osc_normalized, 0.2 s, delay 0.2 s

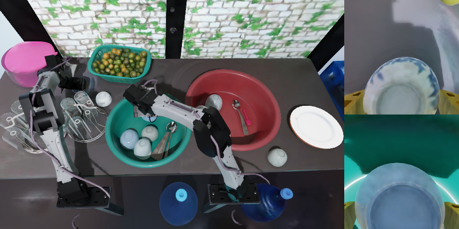R 360 44 95, 48 1 -88, 6 -100 2, 82. L 564 447 33, 50 -5 -87, -12 -99 -1, 67. Camera -130 -28 891, 50 -3 -86, -3 -100 2

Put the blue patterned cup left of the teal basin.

[0.000, -0.004, 0.000, 0.000, 0.000, 0.000, -0.18, 0.003, 0.000, -0.007, 0.004, 0.001, 0.001, 0.13]
